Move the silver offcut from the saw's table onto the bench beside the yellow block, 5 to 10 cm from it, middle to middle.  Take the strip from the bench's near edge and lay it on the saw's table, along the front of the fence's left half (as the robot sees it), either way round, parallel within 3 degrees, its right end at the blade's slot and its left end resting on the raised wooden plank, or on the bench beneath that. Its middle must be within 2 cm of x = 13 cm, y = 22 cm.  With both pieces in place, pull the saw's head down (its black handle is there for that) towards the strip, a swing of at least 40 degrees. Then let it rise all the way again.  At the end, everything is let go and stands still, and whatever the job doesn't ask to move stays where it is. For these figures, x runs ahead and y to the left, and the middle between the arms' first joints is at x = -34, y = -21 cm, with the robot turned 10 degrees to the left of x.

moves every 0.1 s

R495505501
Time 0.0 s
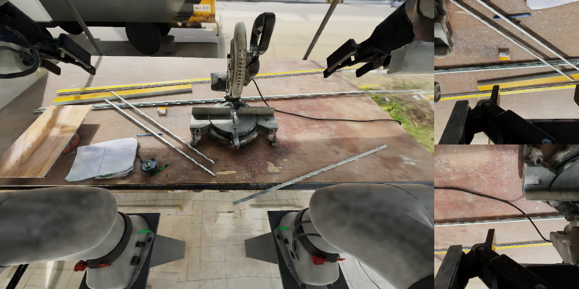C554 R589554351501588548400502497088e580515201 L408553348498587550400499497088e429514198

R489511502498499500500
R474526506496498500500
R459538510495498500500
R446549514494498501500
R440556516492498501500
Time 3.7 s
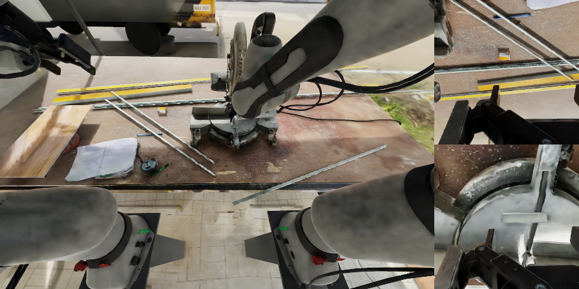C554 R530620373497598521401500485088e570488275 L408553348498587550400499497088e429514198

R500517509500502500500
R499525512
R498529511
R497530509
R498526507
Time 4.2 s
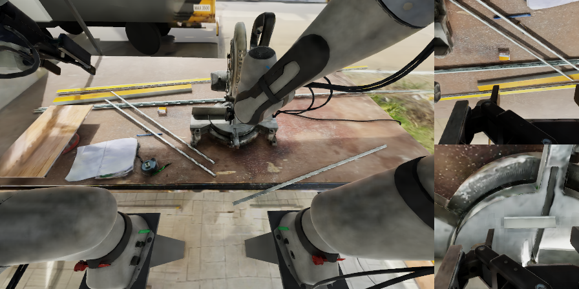C554 R530628376498598521401501486088e570490283 L408553348498587550400499497088e429514198

R499521506
R500513505
R501508504
R502503503
R502501502
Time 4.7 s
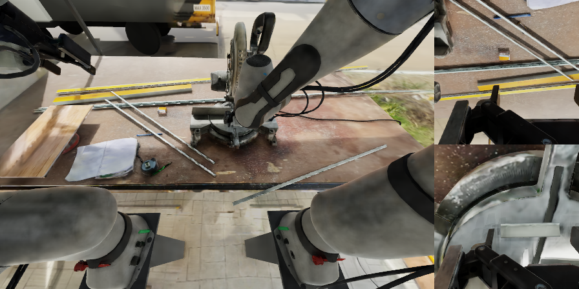C554 R529633377497598520401500487088e569492290 L408553348498587550400499497088e429514198

R503500502
R503500501
R503500501
R503500501
hold
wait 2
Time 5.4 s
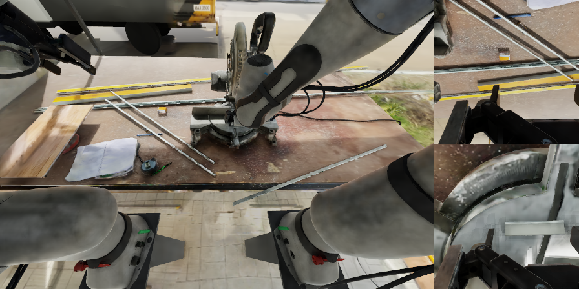C554 R530633378498598521401500487088e570492290 L408553348498587550400499497088e429514198

R498500498
R498500498
hold
hold
hold
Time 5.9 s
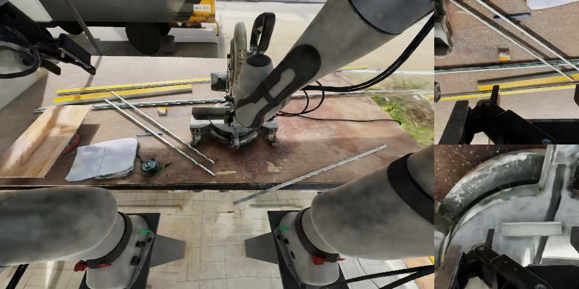C554 R529633378498598521401500487088e569492290 L408553348498587550400499497088e429514198

hold
R501500500499501500460
R500500499499501500460
R500500499499501500460
R500500499499501500460
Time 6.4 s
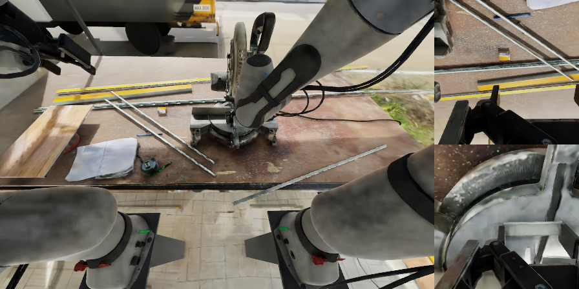C554 R529633378498598521401500487066e569492290 L408553348498587550400499497088e429514198

R500500499499501500460
R500500499499501500460
R500500499499501500460
hold
hold
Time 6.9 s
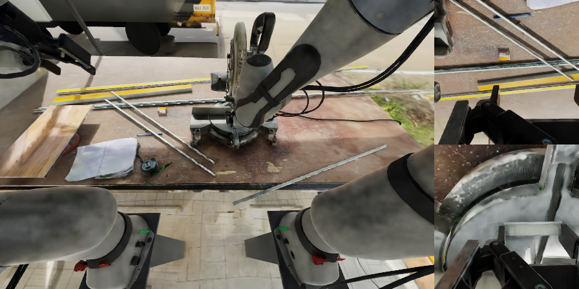C554 R530633378497598521401500487066e569492290 L408553348498587550400499497088e429514198

hold
hold
R500496497
R500491494
R499479485501498500490
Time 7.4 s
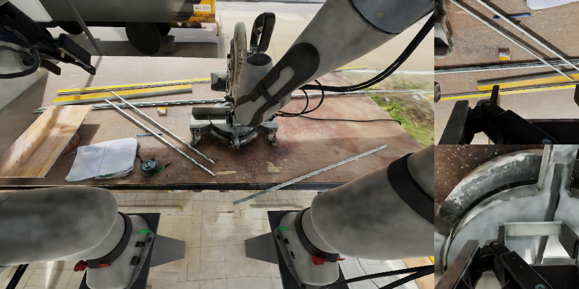C554 R529633377497598519401499489066e569492288 L408553348498587550400499497088e429514198

R498467476501496500490
R494455459504493500490
R492448444506491499490
R480452444507490499490
R470459451508490498490
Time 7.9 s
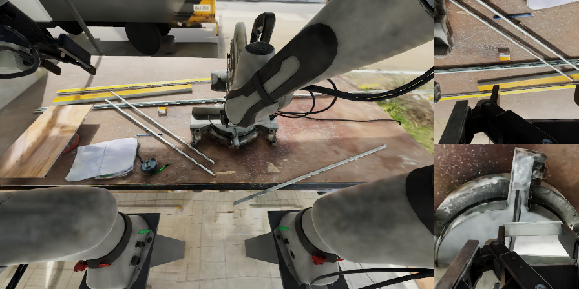C554 R521620364494598520402497482066e569488272 L408553348498587550400499497088e429514198

R454472471508490499490
R442484489507492500490
R432493502505493500490
R425497512504493500490
R420500519503493501490
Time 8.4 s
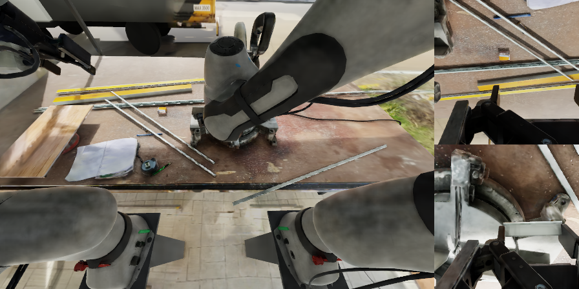C554 R497613357492596528404500471066e566488267 L408553348498587550400499497088e429514198

R417503522503493501490
R419506527502493502490
R420507530502494502490
R424510535501494502490
R427513539502495501490
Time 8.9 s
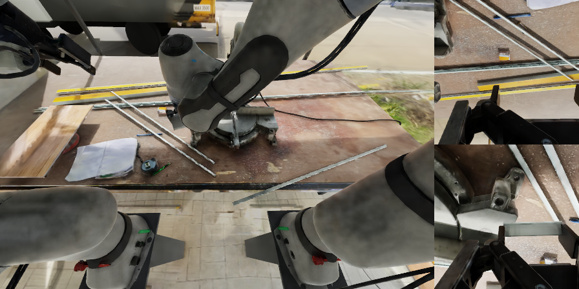C554 R468614364488595530407500464066e559494288 L408553348498587550400499497088e429514198

R433517547502495501490
R438520553503496501490
R444524562503496501490
R449527569503497501490
R453529575503497500490
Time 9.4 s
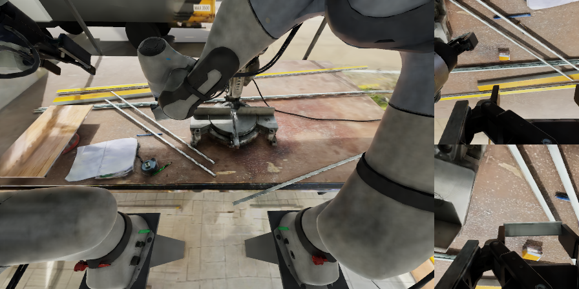C554 R448621381485594530408498461066e548508308 L408553348498587550400499497088e429514198

R455531580504497500490
R457531581504496500490
R458531581505496500490
R464532569504496499490
R470533557504496499490
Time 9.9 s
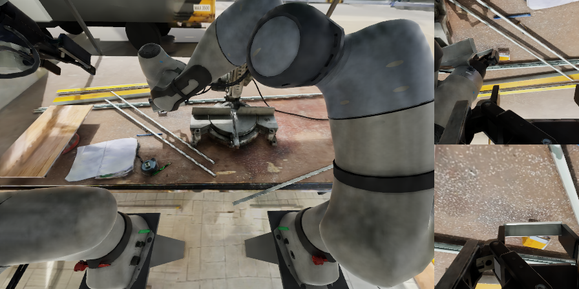C554 R435632405485594531408498460066e537530322 L408553348498587550400499497088e429514198

R478534539504496500490
R485533525504497500490
R492524517504497500490
R494515513504497500490
R495504512504496500490
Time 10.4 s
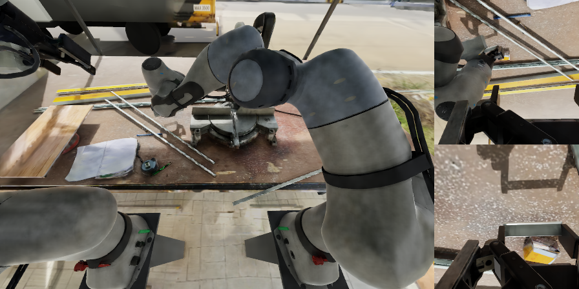C554 R432644410485594530408499460066e532544326 L408553348498587550400499497088e429514198

R495498512505496500490
R496496512505496500490
R497496511504496500490
R497497511504496500490
R498498510504496500490
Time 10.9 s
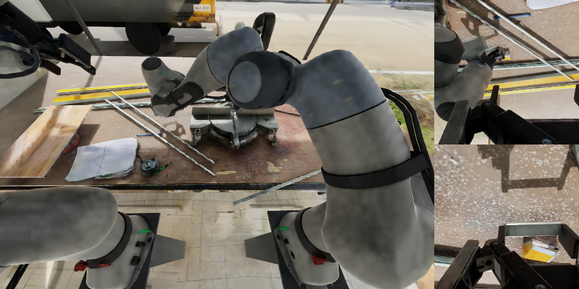C554 R431644411485594531409499459066e532544326 L408553348498587550400499497088e429514198

R498499509504497500490
R498500506503498501490
R498501503
R498500501
hold
